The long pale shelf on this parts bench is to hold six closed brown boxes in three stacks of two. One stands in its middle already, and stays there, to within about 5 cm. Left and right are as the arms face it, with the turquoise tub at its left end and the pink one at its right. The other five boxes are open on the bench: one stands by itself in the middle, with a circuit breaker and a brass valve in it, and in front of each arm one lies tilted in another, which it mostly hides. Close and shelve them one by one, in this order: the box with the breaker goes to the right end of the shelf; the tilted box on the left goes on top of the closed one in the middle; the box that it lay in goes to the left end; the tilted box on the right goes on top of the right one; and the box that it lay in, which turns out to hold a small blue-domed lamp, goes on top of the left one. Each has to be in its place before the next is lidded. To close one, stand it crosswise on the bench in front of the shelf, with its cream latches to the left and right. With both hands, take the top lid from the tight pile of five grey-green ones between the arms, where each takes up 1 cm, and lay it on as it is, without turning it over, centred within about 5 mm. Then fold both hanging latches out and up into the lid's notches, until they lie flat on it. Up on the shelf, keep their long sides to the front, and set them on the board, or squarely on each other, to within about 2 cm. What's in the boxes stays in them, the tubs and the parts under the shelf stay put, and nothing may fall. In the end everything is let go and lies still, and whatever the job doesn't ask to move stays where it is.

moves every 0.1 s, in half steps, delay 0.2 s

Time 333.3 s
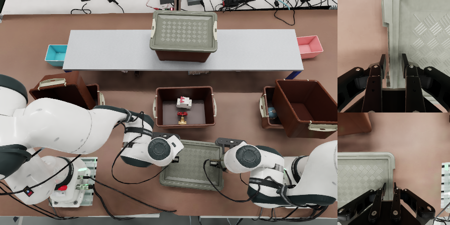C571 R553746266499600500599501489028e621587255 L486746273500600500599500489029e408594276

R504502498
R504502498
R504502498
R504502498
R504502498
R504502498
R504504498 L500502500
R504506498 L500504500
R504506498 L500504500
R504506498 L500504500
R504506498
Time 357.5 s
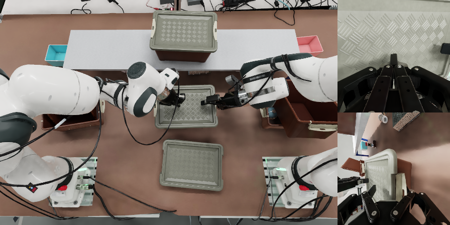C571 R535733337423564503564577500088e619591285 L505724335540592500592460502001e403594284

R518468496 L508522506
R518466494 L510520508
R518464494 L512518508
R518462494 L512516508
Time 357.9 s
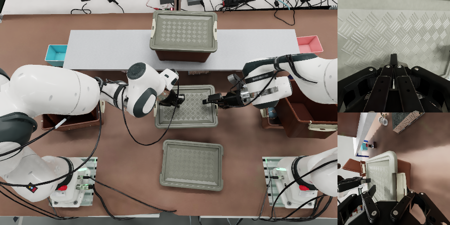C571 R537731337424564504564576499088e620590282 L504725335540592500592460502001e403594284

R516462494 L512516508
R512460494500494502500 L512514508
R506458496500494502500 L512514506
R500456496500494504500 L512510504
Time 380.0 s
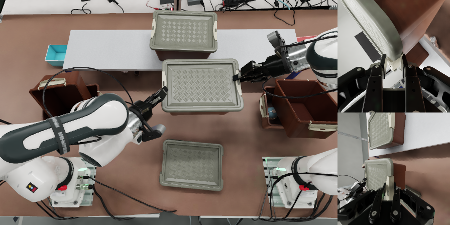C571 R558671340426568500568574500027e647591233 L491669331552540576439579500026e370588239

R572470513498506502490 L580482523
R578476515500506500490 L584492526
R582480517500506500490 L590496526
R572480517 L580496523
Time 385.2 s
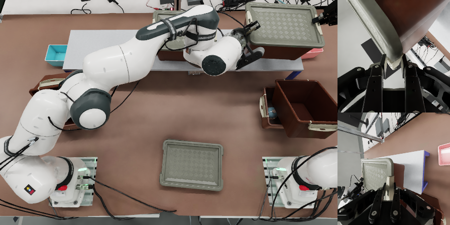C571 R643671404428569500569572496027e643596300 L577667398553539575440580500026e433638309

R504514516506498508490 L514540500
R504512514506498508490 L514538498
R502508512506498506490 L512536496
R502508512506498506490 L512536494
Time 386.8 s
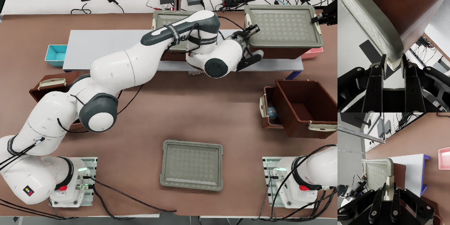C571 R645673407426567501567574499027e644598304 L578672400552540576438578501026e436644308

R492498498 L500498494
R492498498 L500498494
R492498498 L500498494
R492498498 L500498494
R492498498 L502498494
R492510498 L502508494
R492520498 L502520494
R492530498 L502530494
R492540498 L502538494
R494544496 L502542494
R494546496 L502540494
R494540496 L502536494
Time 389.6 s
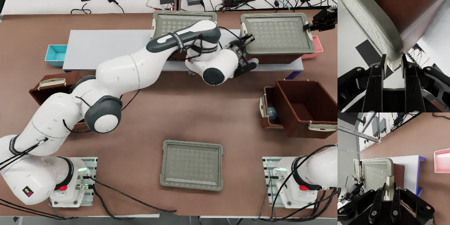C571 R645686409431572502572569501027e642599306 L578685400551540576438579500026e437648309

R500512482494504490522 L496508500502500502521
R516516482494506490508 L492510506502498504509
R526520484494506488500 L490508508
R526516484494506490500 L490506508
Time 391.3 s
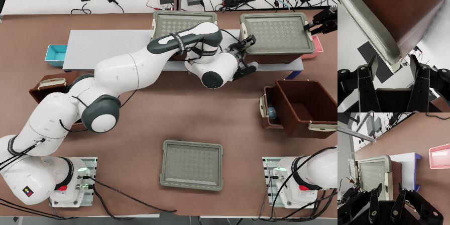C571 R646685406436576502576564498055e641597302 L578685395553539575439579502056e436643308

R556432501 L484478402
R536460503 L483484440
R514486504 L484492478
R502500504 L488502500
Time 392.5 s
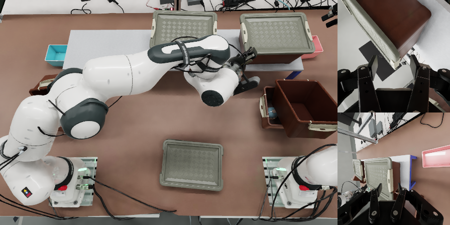C571 R656673406435576501576565498055e645599304 L575682379552540576438578501056e433627301

R496496498 L504498498
R496498498 L504498500
R496498498
R496498498
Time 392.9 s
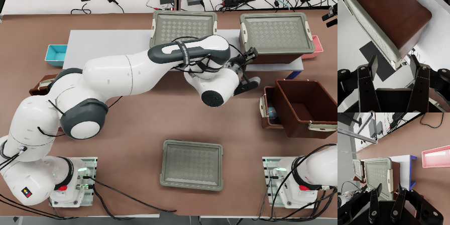C571 R656673406435576501576565498055e645598304 L576682378552540575438578501056e433627301

R496498498
R496498498
R498498498
R456478513508502474500 L465488461494496494495
R415458530517504446500 L429474423488494490495
R373438542523504424492 L392460386484490488490
R341420539528502416492 L362450365484490488495
R339420533530502417489 L332450379480482492490
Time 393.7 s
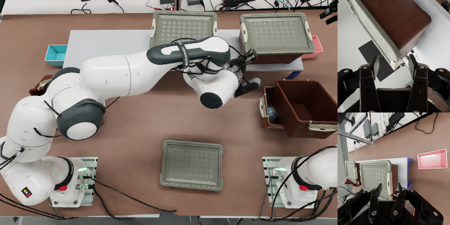C571 R653671411449586504586551498055e642596299 L574680373553540575442582497051e430622299

R355430533531502419495 L312460401476476498495
R373444538529502419492 L297472428470468501494
R381450548528504416495 L293480448466464505500
R421472541519502442500 L291486468464460507500
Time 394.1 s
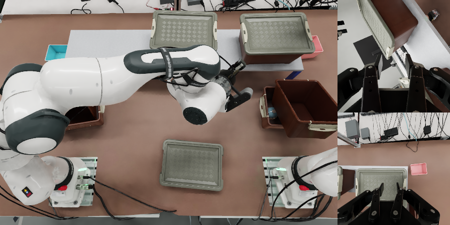C571 R625656417500598520600500501044e634589285 L555670355550546573450584481041e415602287

R459488535511502468500 L290490480460458511500
R501502528502502486500 L290492494458458513500
R528504523500502492500 L288492504456456515500
R526502516500502492500 L288492508456454515500
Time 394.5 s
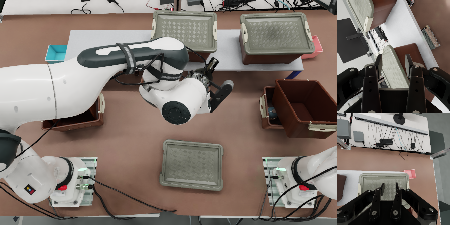C571 R612652420521594528598479500039e630589284 L531667353536561571455578456041e401591276

R516502514500500494500 L290492510454454515500
R506504512 L294494508454456515500
R500506508 L298494506452456515500
R500504506 L302496500452456513500
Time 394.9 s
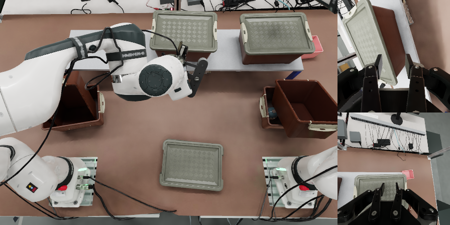C571 R615651421523593528597477498039e629590285 L502664357517578560467561428041e388587264

L308498495452454509500
L314502483456452503500
R500498496 L318504473460450499500
R500498496 L321508459466446493500
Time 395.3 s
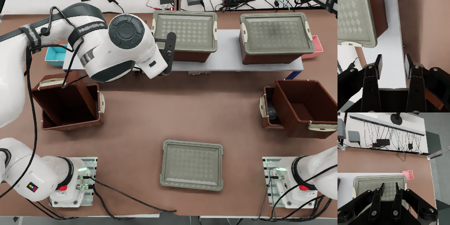C571 R615652422524593528597475498039e628590287 L473661360499591542487541410041e380586257

R500498496 L321510449470442489500
R498498496 L321512433478436486500
R498498496 L321514423484432482500
R498500496 L324516413488428480500
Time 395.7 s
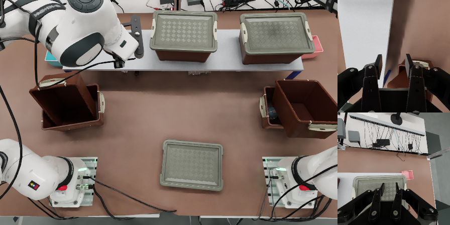C571 R616652423524593528597475499039e628590287 L446660360493596525517526405041e373586250

R498500496 L324518407490426478500
R498500496 L324520405492424476500
R498500496 L328522405494424476500
R498500496 L332522407494424476500
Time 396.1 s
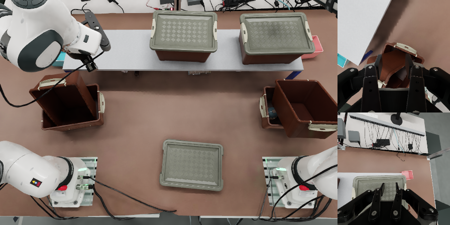C571 R616652423524593528597475499039e628590287 L420661352494598518554518418041e365590235

R500500496 L336522407496424474500
R500500496 L338520411496424474500
R500500496 L342520413496424474500
L349522417496426476500
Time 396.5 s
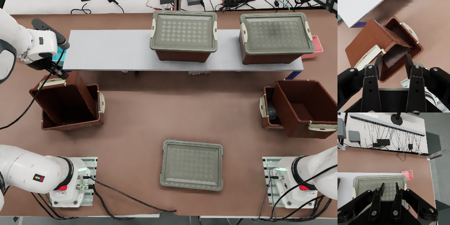C571 R615652423524593528597475499039e628590287 L392662343498599515584510447041e361599217

L357526423496430478500
R500502498 L371534436496438482500
R500504498 L383542446496444484500
R500504498 L409558464494458490500
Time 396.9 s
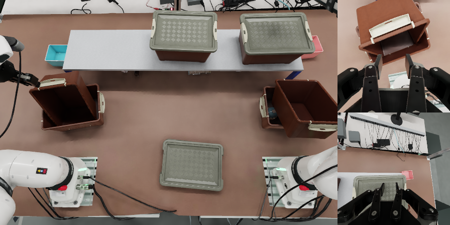C571 R615652422524593528597475499039e628590287 L367663333506599515599497484041e367608204

L430568479494468492500
L460584499496482498500
L476594516496492500500
L490576514
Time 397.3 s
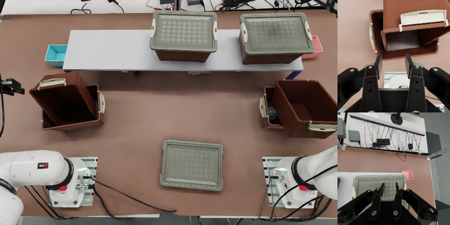C571 R616652422524593528597475499039e628590287 L352670329510598516599489507041e373611201

L494552506494500502500
L494526500494500504500
L494512496
L494508494
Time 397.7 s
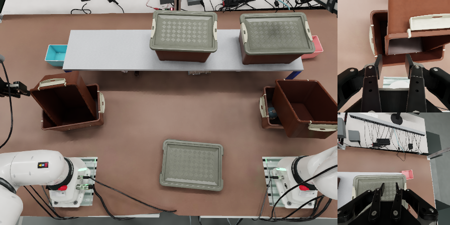C571 R616652422524593528597475499039e628590286 L350679331510598517599488510041e373609203

L494508494
L496508494
L498508496
L500506496
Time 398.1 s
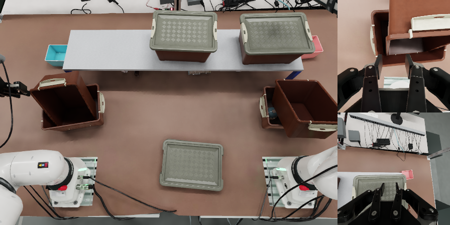C571 R616652422524593528597475499039e628590286 L350680331510598516599489510041e373608203

L500504498
hold
hold
hold
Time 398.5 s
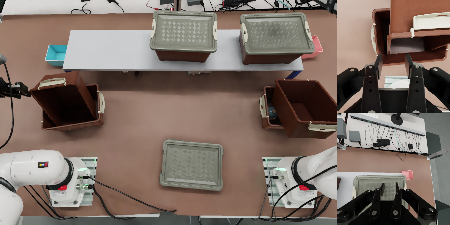C571 R616652422524593528597475499039e628590286 L350681331508599515599490510041e374608204

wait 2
L500518506
L500538510
L500558516
L500570518
L498574518
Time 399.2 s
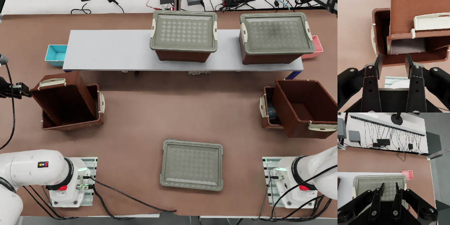C571 R616652422524593528597475499039e628590286 L350683331508599515599491510041e374607205

L496572520
L494564518
L494558516
L496546514
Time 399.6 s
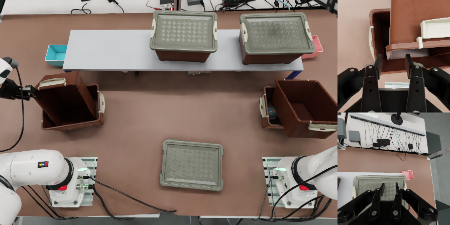C571 R616652422524593528597475499039e628590286 L350693334508599515599491510041e373603209

L498536512
L498526510
L500518508
L500510506
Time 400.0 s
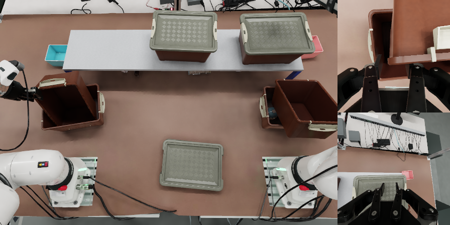C571 R616652422524593528597475499039e628590286 L350700336508599514599491511041e372599214

L502506504
L502502504
L502502504
L502502504504502498460
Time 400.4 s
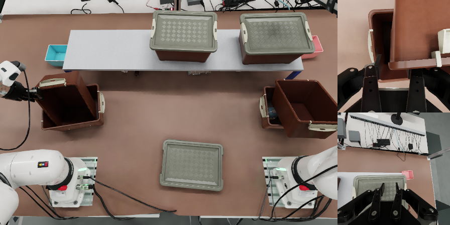C571 R616652422524593528597475499039e628590286 L349702336508599514599491511041e372598216

L504502504502502498460
L506502504502502498461
L506500502502502498476
L504498502500502500491
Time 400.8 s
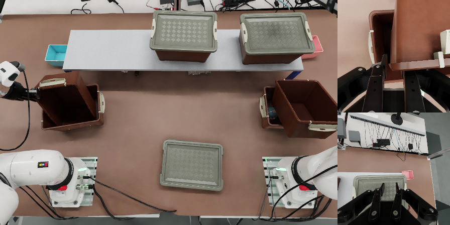C571 R616652422524593528597475499039e628590286 L349702336508599515599490510017e372598216

L504498502
L502496502
L502496502
L502496502
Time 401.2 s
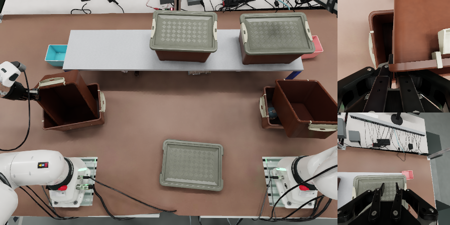C571 R616652422524593528597475499039e628590286 L349702336508599515599490509005e371598216

L502496500
hold
hold
hold
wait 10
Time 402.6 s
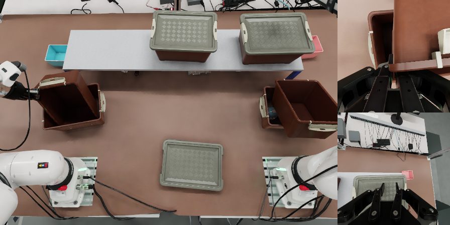C571 R616652422524593528597476499039e628590286 L350702336508599514599490508005e370598216

hold
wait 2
L500486502
L500470506
L500440512502498500496
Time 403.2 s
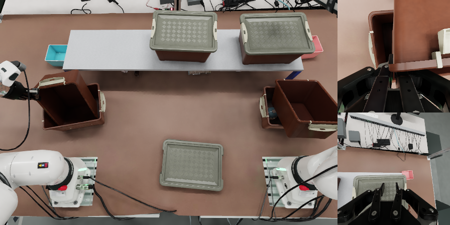C571 R616652422524593528597476499039e628590286 L349702336508599514599490509005e371599216

L502416516506500500496
L502392520508500500496
L504380522510500502496
L508376522510500502496
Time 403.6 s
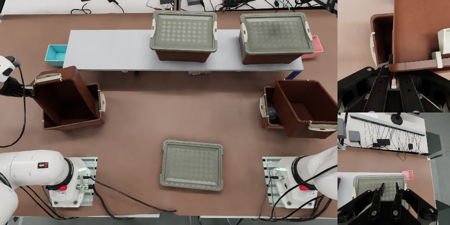C571 R616652422524593528597476499039e628590286 L349694338509599514599490509005e371599214

L510376524510500502496
L528388527506502498496
L543400529504504496496
L577420533498510492496
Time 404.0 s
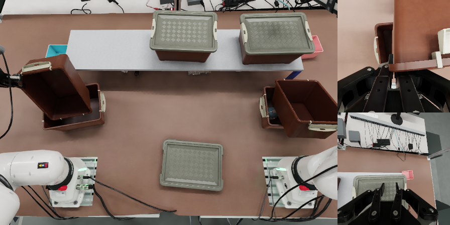C571 R616652422524593528597476499039e628590286 L349676340508598519599490509005e372602210

L601438536494514490496
L627456538488518486496
L641470543484518484496
L647480543482518484496
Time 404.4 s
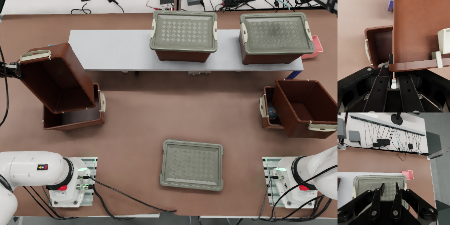C571 R615652422524593528597476499039e628590286 L360662343513597519599486503005e369602211

L649486543478516484496
L650498529474508484496
L650506513470500483496
L650520489466490483496
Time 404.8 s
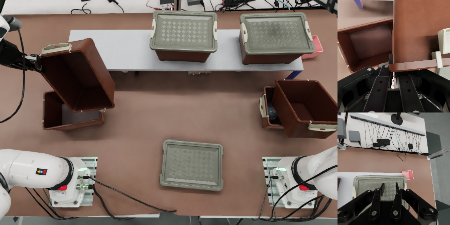C571 R615652422524593528597476499039e628590286 L386658345526596509597474495005e365597218

L649528471462482483496
L649534455458476485496
L649538447458474485496
L649542443458472485496
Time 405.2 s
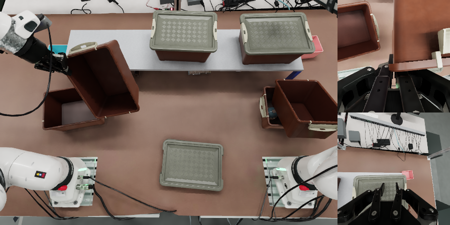C571 R615652422524593528597476499039e628590286 L407659341534594496594466504005e365594225

L651548439456472485496
L649550437456472483496
L651550439456470483496
L651550441458470485496
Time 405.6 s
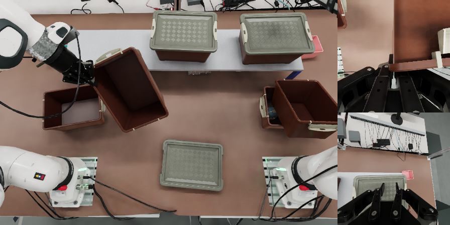C571 R615652422524593528597476499039e628590286 L435663328545587479588460526005e367592229

L653552441458468485496
L645556445460466485496
L637560450460464485496
L613572464462458487496
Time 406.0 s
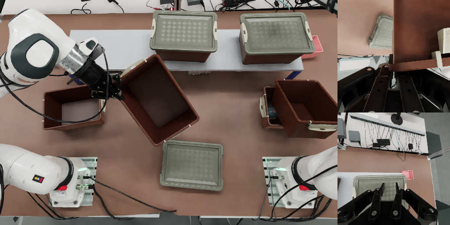C571 R615652422524593528597476499039e628590286 L456667318556577469580460544005e368590232

L592582476462452489496
L566596493464442489496
L550604503466438491496
L540608509466434493496
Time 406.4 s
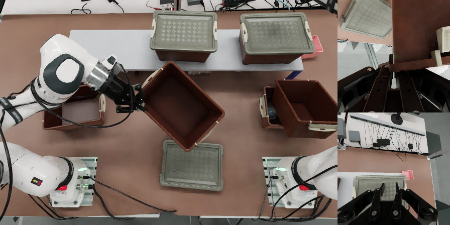C571 R616652422524593528597476499039e628590286 L475674310569565468566463566005e369589237

L538608511466434495496
L540606513468436497496
L542606515468438497496
L540608517472446497496
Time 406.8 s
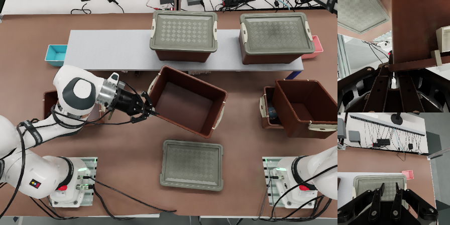C571 R616652422524593528597476499039e628590286 L484686310583554483536473589005e372588241

L536612519476452500496
L522608518482468504496
L514600516488480506496
L506586516494490508496
